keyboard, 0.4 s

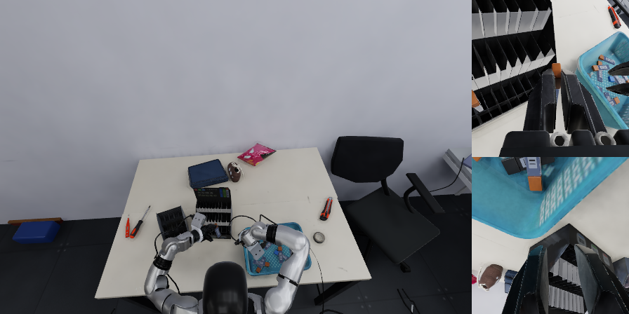R -1 964 371, -16 94 32, -74 10 -67, 27. L -128 927 416, 63 50 60, 78 -39 -50, 5. Camera 1077, -3 75 66, 100 3 0

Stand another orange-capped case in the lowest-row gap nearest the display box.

R> d39 f30 s5 k13 e1 l6 L> a26 f12 w8 i13 q24 j13 x5
